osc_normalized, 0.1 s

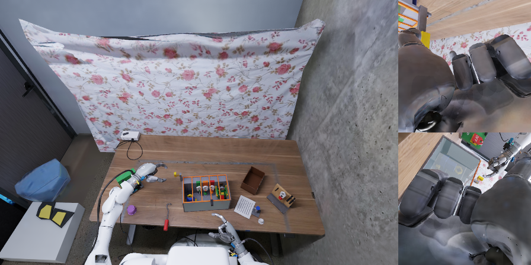R 264 -58 137, 14 99 -1, -98 14 13, 94, tips -65 -110 234, -63 -222 232, -22 -137 133, -3 -139 130, 16 -145 125. L 522 226 242, 19 -54 -82, 98 3 20, 60, tips -82 129 222, -82 200 222, -35 144 124, -15 144 123, 4 153 118. Camera -81 -19 1332, 65 3 -76, 3 -100 -2

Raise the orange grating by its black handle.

[0.000, 0.000, 0.000, 0.000, 0.000, 0.000, -1.00, 0.000, 0.000, 0.000, 0.000, 0.000, 0.000, 0.000, 0.000, 0.000, 0.000, 0.000, 0.000, 0.000, 0.000, 0.000, 0.003, -0.018, 0.009, -0.109, 0.024, 0.000, -0.38, 0.000, 0.000, 0.000, 0.000, 0.000, 0.000, 0.000, 0.000, 0.000, 0.000, 0.000, 0.000, 0.000, 0.000, 0.000]
